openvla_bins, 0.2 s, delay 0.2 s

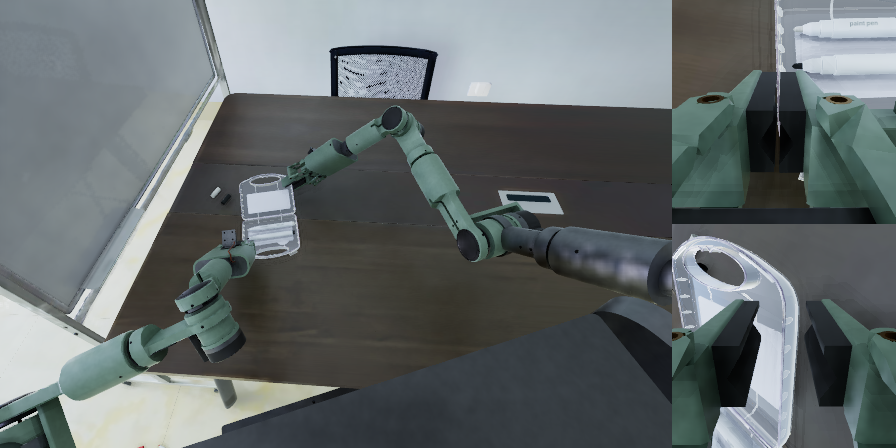R -122 -113 880, -74 34 58, 64 9 77, 23. L -230 53 775, -10 -14 98, 99 -11 9, 2. Base. Head -17 53. Camera 677, 0 -61 -79

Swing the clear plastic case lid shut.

128 130 112 168 108 96 88 128 128 128 128 128 128 0 128 128 128 128 128
